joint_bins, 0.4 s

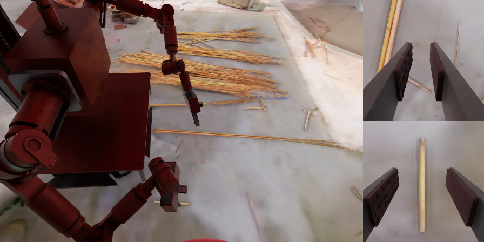R joints 125 -65 -118 -100 33 108 36, 355 -329 78, 22 -2 -98, -10 -100 0, 49. L joints -161 -90 -148 -75 -55 35 -111, 460 33 126, 24 -36 -90, 14 -91 40, 17. Camera 352 -623 951, 3 63 -78, 100 -5 0

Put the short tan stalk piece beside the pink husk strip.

131 123 125 150 131 126 122 89 128 128 128 128 128 128 128 46
